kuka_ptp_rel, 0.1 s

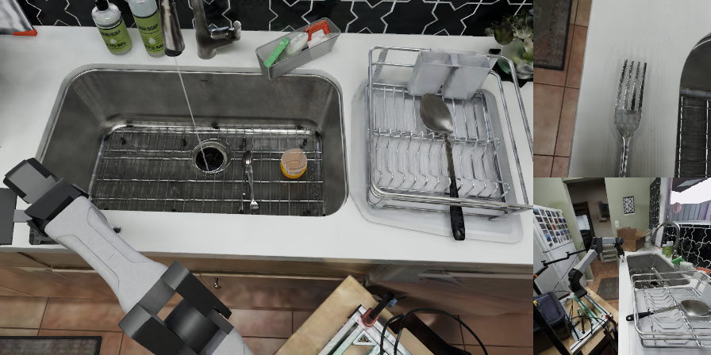R joints 8 152 142 -52 -11 -42, 588 90 273, 44 26 -86, 76 -62 20, 31. Camera 150 0 1001, 33 -31 -89, -69 -73 0

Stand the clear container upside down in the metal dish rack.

PTP_REL {A1 0.06, A2 -0.04, A3 0.78, A4 -0.95, A5 0.03, A6 0.06}
GRIP(30.9)
